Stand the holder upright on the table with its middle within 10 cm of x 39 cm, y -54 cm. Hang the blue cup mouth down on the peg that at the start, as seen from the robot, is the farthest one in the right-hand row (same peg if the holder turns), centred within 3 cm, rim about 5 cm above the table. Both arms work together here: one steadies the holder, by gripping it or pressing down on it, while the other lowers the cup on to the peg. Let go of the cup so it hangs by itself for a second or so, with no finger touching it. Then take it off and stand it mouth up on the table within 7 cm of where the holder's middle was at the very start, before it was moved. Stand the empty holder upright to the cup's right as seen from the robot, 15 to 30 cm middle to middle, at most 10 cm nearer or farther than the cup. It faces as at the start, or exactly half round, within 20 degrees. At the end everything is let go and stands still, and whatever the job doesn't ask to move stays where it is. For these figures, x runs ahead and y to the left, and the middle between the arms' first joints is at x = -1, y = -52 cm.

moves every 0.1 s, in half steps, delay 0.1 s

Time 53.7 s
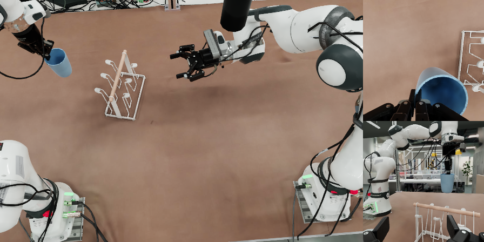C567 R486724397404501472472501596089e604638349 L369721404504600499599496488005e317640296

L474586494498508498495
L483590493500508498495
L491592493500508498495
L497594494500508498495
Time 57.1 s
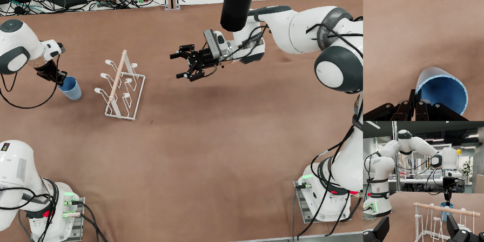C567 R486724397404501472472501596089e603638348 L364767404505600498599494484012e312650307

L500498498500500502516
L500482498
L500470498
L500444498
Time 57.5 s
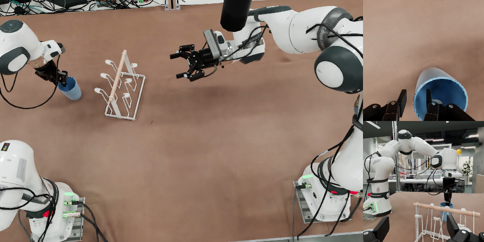C567 R486724397404501472472501596089e603638348 L364767404506600499599494484034e312650307

L496420496
L491404491496498502540
L489398485494498501540
L487406485494500501540
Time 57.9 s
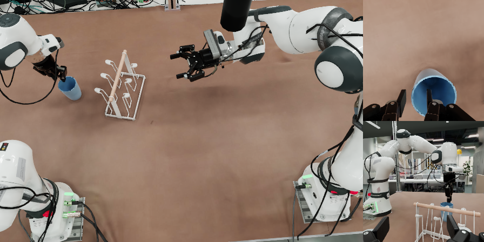C567 R486724397404501472472501596089e603637348 L365758405505600501599495484042e312648305

L487418485494502501540
L489436483494502501527
L489450483492504501514e528462480
L491466483492504501500
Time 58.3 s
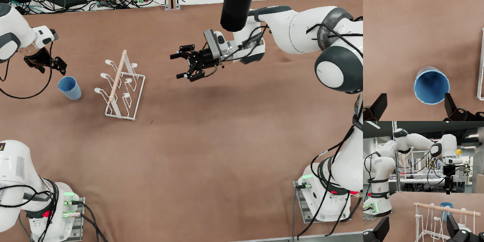C567 R486724397404501472472501596089e603637348 L365748405506600502599495486088e312646300

L489474483492506501500
L487480485492504503500
L487480485492504503500
L487480485492504503500
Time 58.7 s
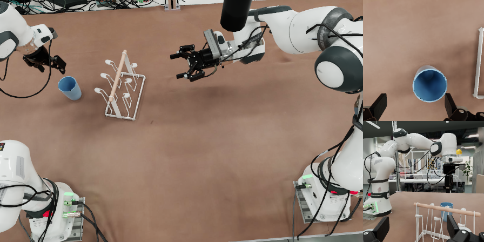C567 R486724397404501472472501596089e603637348 L365747405507600502599494486089e312646299

L487482485492504503500
L487484487494504505500
L489488491496504506500
L491494493498502506500
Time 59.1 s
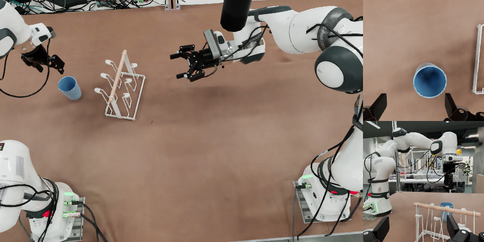C567 R486724397404501472472501596089e603637348 L365745404507600499599493485089e313644299

L494498496
hold
hold
L504502500
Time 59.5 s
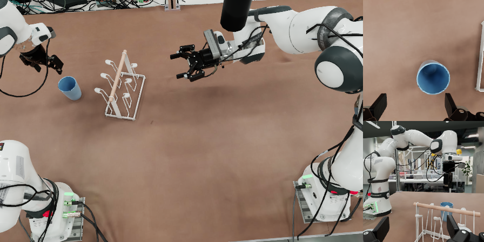C567 R486724397404501472472501596089e603637348 L363744403504600498599496484089e316641299

L506502500
L506502500
L506502500
L506502500
L506502500
L506502500
L506502500
L506502500
L506502500
L506502500
L506502500
L504502500
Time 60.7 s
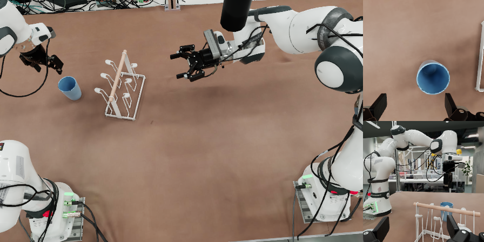C567 R486724397404502472472501596089e603637348 L363744403504600498599495484089e316641299

hold
hold
hold
hold
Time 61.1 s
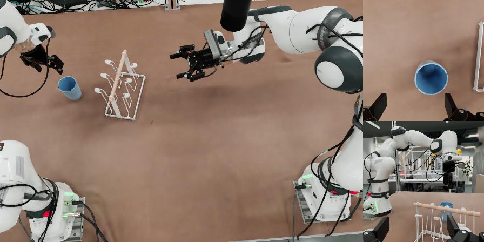C567 R486724397404502472472501596089e603637348 L364744403506600498599494484089e315642298

hold
L496502502
L496502502
L496502502
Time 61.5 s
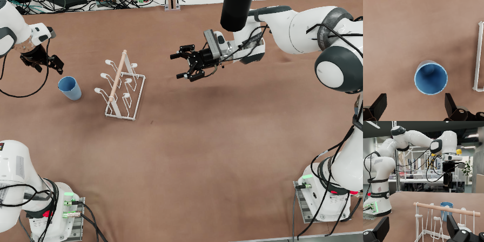C567 R486724397404502472472501596089e603637348 L364744403506600498599494484089e315642298

hold
hold
hold
hold
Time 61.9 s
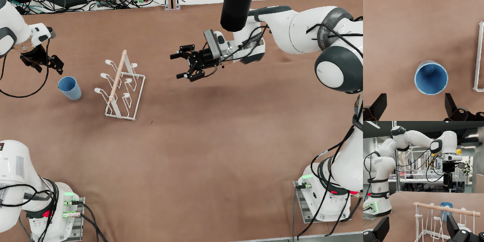C567 R486724397404502472472501596089e603637348 L364744403506600498599494484089e315642298

hold
hold
hold
hold
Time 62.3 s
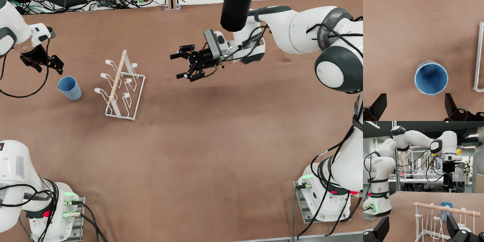C567 R486724397404502472472501596089e603637348 L364744403506600498599494484089e315642298

done
